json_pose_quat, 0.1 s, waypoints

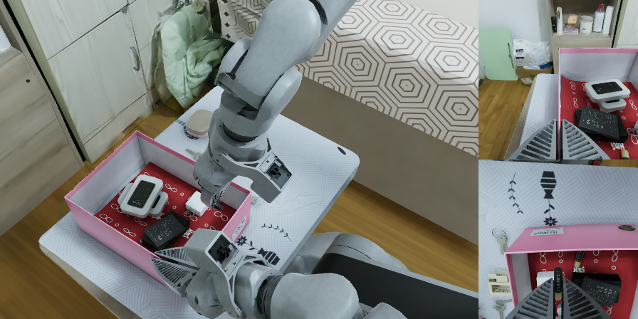R 498 109 114, 26 1 -97, -4 100 0, 8. L 497 249 101, 85 6 -52, 7 -100 0, 4. Camera 191 442 787, 37 -50 -78, -80 -60 0
{"right": {"position": [0.498, 0.109, 0.114], "rotation": [0.132, -0.018, 0.991, 0.003], "gripper": 0.008}, "left": {"position": [0.497, 0.249, 0.101], "rotation": [0.017, -0.872, -0.032, -0.487], "gripper": 0.004}}

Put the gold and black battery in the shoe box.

{"right": {"position": [0.498, 0.114, 0.080], "rotation": [0.133, -0.024, 0.991, 0.004], "gripper": 0.000}, "left": {"rotation": [0.015, -0.871, -0.038, -0.489], "gripper": 0.000}}
